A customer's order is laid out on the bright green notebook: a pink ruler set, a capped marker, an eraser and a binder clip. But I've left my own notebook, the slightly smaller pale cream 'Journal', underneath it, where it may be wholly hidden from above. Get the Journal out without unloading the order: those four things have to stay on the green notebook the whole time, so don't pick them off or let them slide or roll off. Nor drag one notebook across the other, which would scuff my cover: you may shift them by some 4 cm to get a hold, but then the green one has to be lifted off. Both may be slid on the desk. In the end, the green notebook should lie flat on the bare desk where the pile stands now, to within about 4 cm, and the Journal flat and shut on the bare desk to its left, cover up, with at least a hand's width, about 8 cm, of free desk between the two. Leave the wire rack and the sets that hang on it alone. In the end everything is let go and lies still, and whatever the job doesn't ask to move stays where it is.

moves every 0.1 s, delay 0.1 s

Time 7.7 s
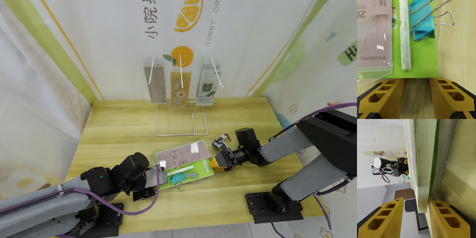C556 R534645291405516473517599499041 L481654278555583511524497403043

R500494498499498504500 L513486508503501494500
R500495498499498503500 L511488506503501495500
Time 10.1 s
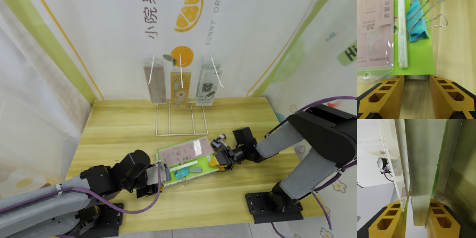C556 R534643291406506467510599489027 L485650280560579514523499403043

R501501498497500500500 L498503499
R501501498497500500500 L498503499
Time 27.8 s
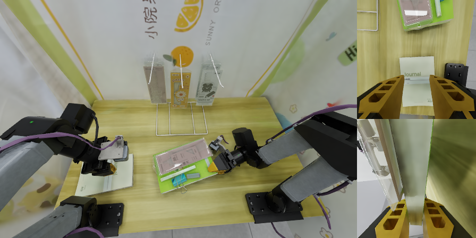C556 R532641286408509462510599497017 L447626290536593503512498401043

R500514505503504497490
R500513505504504497490
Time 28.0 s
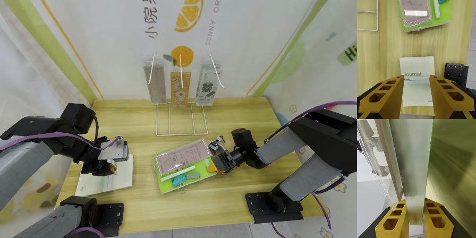C556 R531642286408509462511599497017 L447626290536593503512498401043

R500514505504504497490
R500514505503504497490
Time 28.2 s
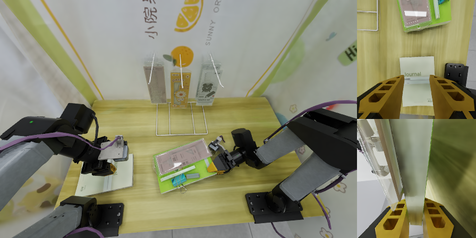C556 R531642286408509462510599498017 L447626290536593503512498401043

R501512504503504497490
R501510504503504497490
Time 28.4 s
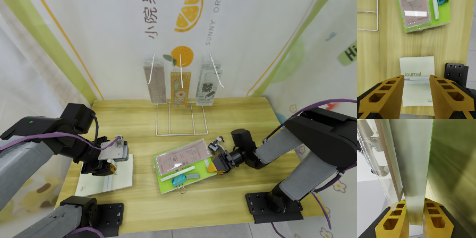C556 R531643286408509462510599498017 L447626290536593503512498401043

R501509504503504497490
R501509504503504497490
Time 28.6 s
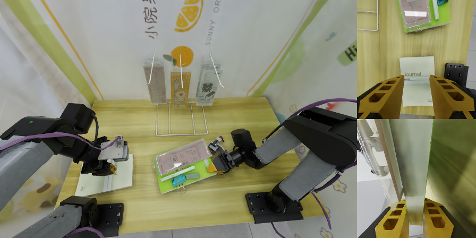C556 R531643286408509462510599498017 L447626290536593503512498401043

R501509504503504497490
R500509504503504496490
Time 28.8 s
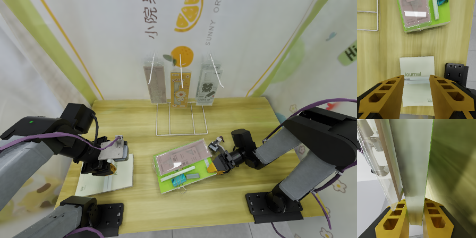C556 R532643286408509463510599498017 L447626290536593503512498401043

R499509505502503496490
R499508505502503496490
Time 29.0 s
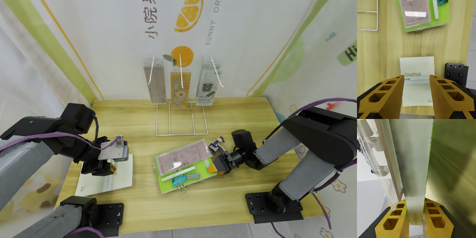C556 R532644286408509463510599499017 L447626290536593503512498401043

R499507505502503497490
R499505504500502497490
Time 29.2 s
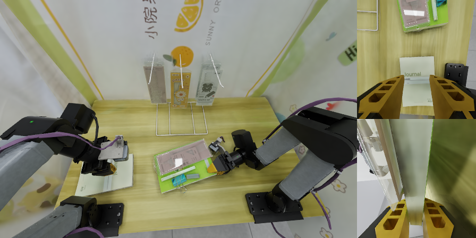C556 R532644287407510464511599500017 L447626290536593503512498401043

R499503503
R499501502
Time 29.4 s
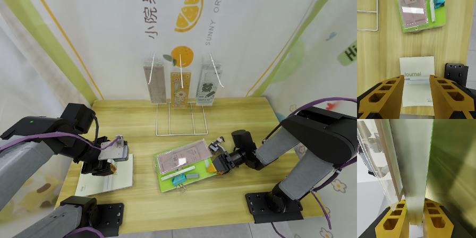C556 R532645287407511465512599500017 L447626290536593503512498401043

R499501502
R499501502
R499501502
R499501502
R499501502
hold
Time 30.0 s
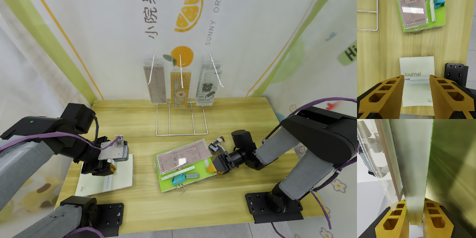C556 R532645287407511465512599500017 L447626290536593503512498401043

hold
hold
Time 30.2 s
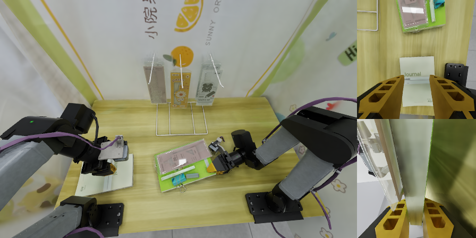C556 R532645287407511465512599500017 L447626290536593503512498401043

hold
R499502501501501497540
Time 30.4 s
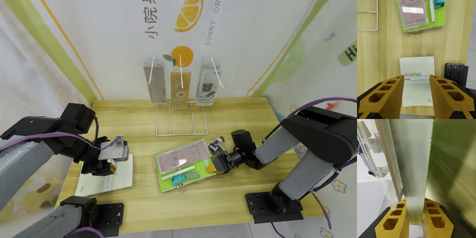C556 R532645287407511465512599500017 L447626290536593503512498401043

R498504500502501495540
R497500499503501489540
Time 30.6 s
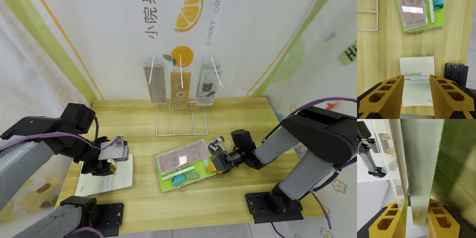C556 R531644287407510464510600501040 L447626290536593503512498401043

R497506499503504479535
R496507499505505473529
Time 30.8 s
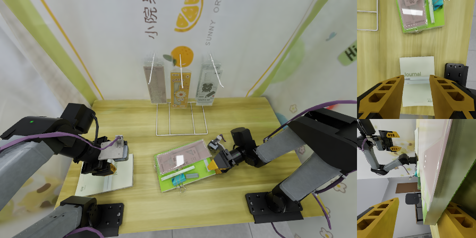C556 R531641287408510462509600503068 L447626290536593503512498401043

R497512498506505469512
R499518496504506466500
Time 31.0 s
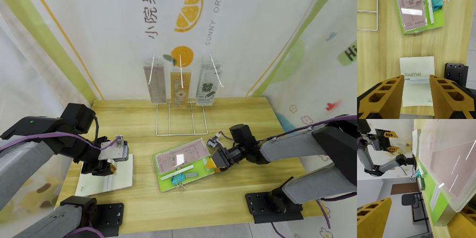C556 R529639288409521464518598510088 L447626290536593503512498401043

R500516493503504466500
R503518494503504466500
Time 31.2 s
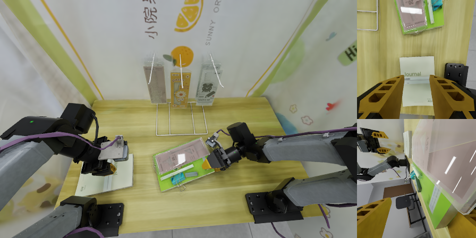C556 R527640288412535467532594514088 L447626290536593503512498401043

R506520496504504466500
R510521498505505467500
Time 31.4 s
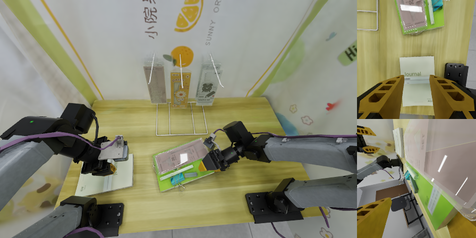C556 R526642287418548468545588517088 L447626290536593503512498401043

R513521499506505468500
R517517501505506471500
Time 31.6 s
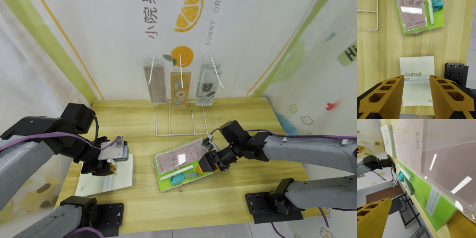C556 R526644287426560469556580521088 L447626290536593503512498401043

R520514503504506474500
R522510505503506480500
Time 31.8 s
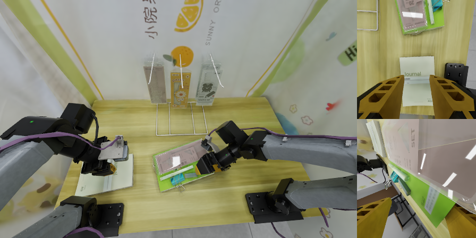C556 R527646287433569472565572523088 L447626290536593503512498401043

R524507504502505485500
R527504504501504489500
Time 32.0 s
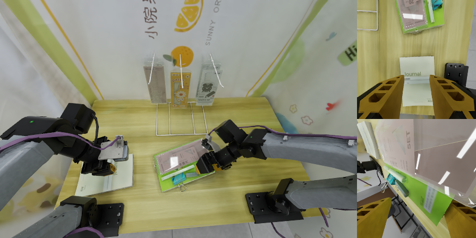C556 R529647288438574474570567524088 L447626290536593503512498401043

R529501504500504491500
R530492507500503494500
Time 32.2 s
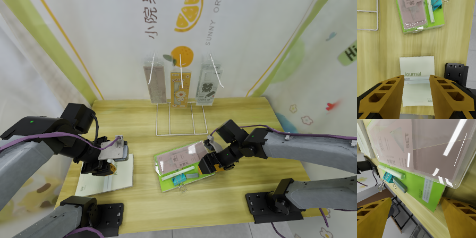C556 R532648288440576475573565524088 L447626290536593503512498401043

R532486506500502495500
R534478502498501495500
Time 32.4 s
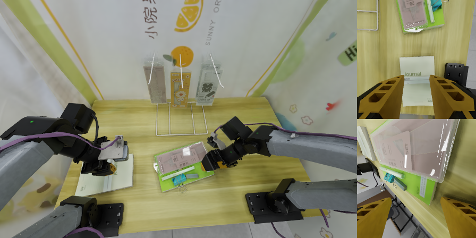C556 R535646291440577478573564524088 L447626290536593503512498401043

R534473497497500494500
R526481491495499494500
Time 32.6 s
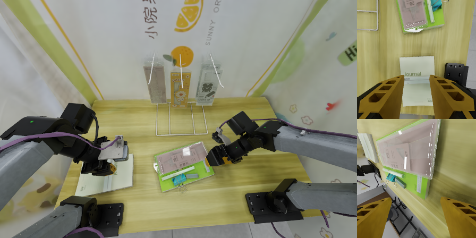C556 R539642295439577481573564525088 L447626290536593503512498401043

R518492486494499494500
R513502483492499494500
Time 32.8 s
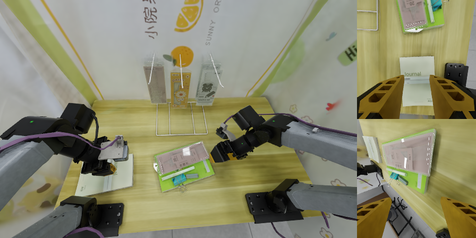C556 R541637296439577481573563526088 L447626290536593503512498401043

R511504485493500495500
R509503489494501495500
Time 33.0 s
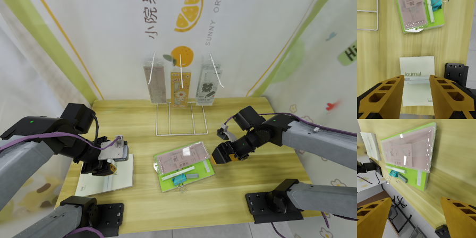C556 R542637294440578479573563527088 L447626290536593503512498401043

R508503491494502495500
R507503493495502496500
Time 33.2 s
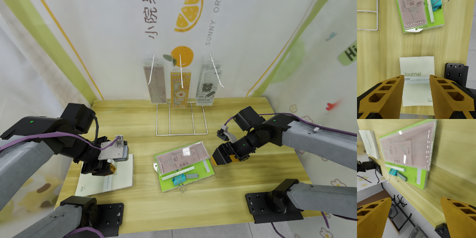C556 R543637293441578478573563526088 L447626290536593503512498401043

R505502496497502497500
R503502498498502498500
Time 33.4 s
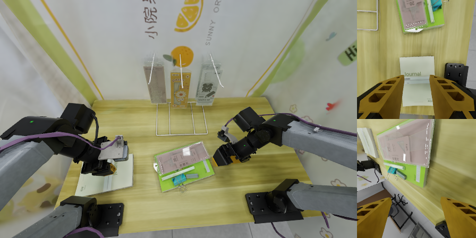C556 R543638292442578476574562524088 L447626290536593503512498401043

R502502499
R502502500
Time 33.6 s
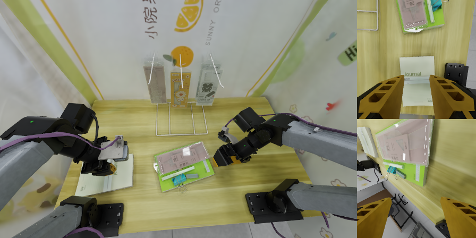C556 R544638292443578475575562524088 L447626290536593503512498401043

R501502500
R501502500
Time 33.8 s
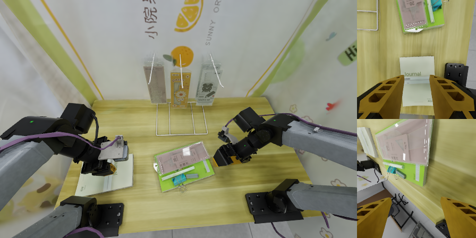C556 R544638292443578476575562523088 L447626290536593503512498401043

hold
hold
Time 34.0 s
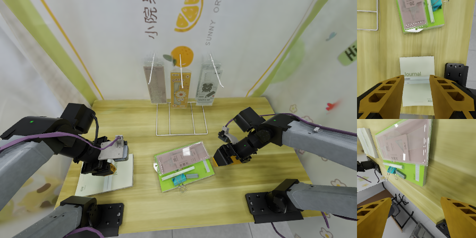C556 R544638292443578476575562522088 L447626290536593503512498401043

hold
hold
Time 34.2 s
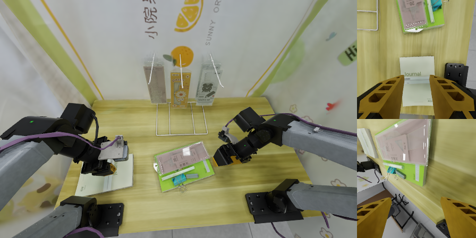C556 R544638292443578476575562522088 L447626290536593503512498401043

hold
hold
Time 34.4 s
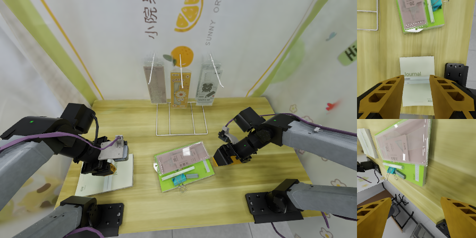C556 R544638292443579476576562522088 L447626290536593503512498401043

hold
hold
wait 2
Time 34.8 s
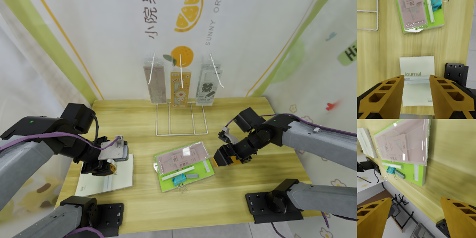C556 R544638292443579476576561522088 L447626290536593503512498401043

hold
hold
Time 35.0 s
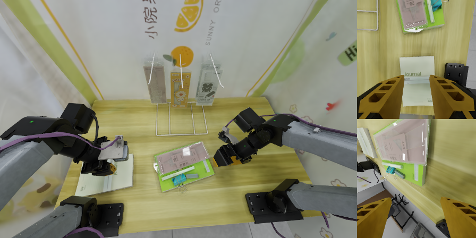C556 R544638292443579476576561522088 L447626290536593503512498401043

hold
hold
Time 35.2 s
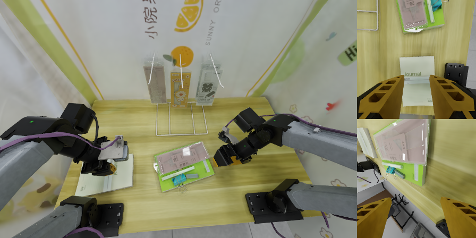C556 R544638292443579476576561522088 L447626290536593503512498401043

hold
hold
